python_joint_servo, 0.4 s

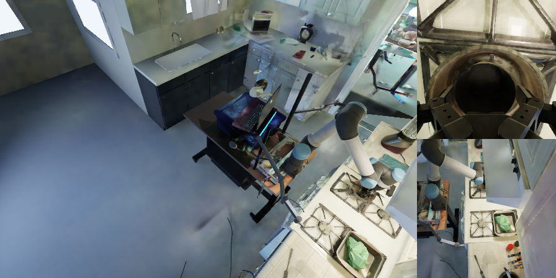R joints -177 -74 116 -126 -90 0, 478 162 53, -10 -1 -99, 7 -100 0, 85. Camera 203 -1107 1412, -48 43 -77, 67 75 0
arm.servo_j([-3.084, -1.286, 2.016, -2.203, -1.570, -0.008])
arm.gripper.move(0.085)

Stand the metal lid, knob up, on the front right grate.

arm.servo_j([-3.084, -1.309, 2.005, -2.169, -1.570, -0.009])
